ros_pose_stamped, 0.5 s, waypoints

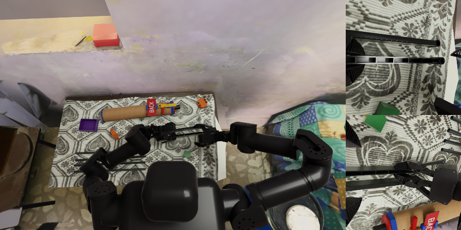R 335 -143 111, 24 60 -76, 94 4 33, 77. L 350 -23 37, 5 -57 -82, -100 -9 0, 15. Camera 72 -13 1153, 35 -1 -94, -4 -100 -1
right_pose: {position: {x: 0.3346, y: -0.1428, z: 0.1111}, orientation: {x: -0.610, y: -0.713, z: -0.325, w: 0.113}}
right_gripper: {position: 0.0766}
left_pose: {position: {x: 0.3500, y: -0.0231, z: 0.0370}, orientation: {x: 0.703, y: -0.644, z: 0.222, w: 0.204}}
left_gripper: {position: 0.0149}

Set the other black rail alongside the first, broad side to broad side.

right_pose: {position: {x: 0.3702, y: -0.1396, z: 0.0770}, orientation: {x: -0.632, y: -0.698, z: -0.253, w: 0.221}}
right_gripper: {position: 0.0764}
left_pose: {position: {x: 0.3479, y: -0.0229, z: 0.0221}, orientation: {x: 0.703, y: -0.644, z: 0.223, w: 0.204}}
left_gripper: {position: 0.0284}
